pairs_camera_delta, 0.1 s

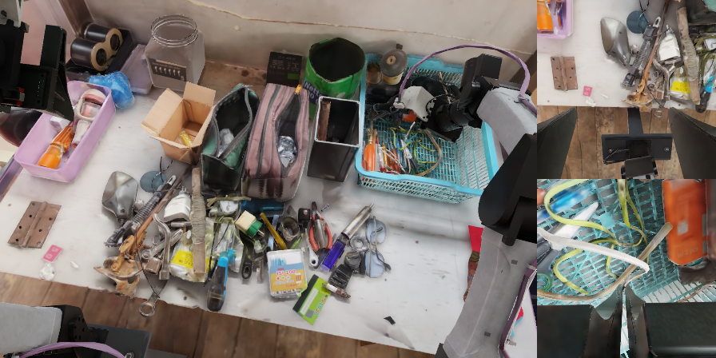R 420 -114 835, -11 6 99, 42 -90 10, 2. L -317 -100 450, 3 2 100, 99 13 -3, 87. Camera 726, 5 -50 -87

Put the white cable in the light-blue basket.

R: position x=-5 y=+22 z=+19 rotation rx=-2.8 ry=-1.3 rz=+0.6 grip=-2 | L: position x=+0 y=+0 z=+0 rotation rx=+0.1 ry=+0.0 rz=+0.1
